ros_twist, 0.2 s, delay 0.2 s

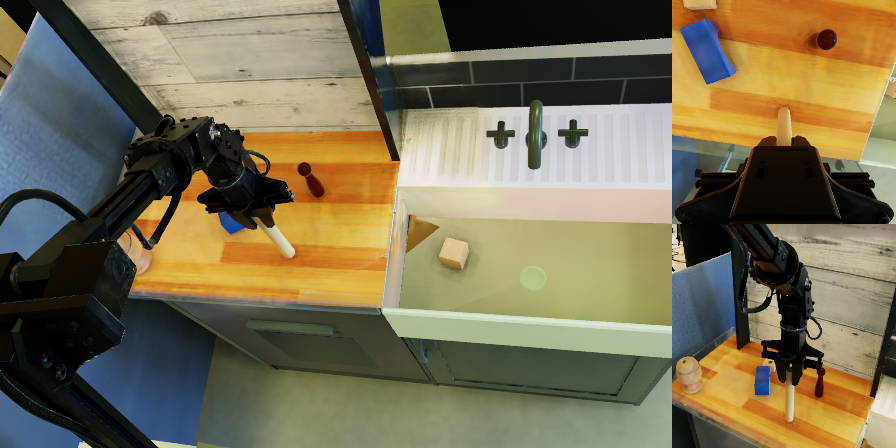R 305 59 205, -1 0 -100, 21 -98 0, 14. Camera 31 -258 828, 38 32 -87, 19 -95 -26

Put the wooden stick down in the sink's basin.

twist: {linear: {x: 0.011, y: -0.272, z: -0.014}, angular: {x: -0.02, y: -0.03, z: -0.52}}
gripper: {position: 0.000}
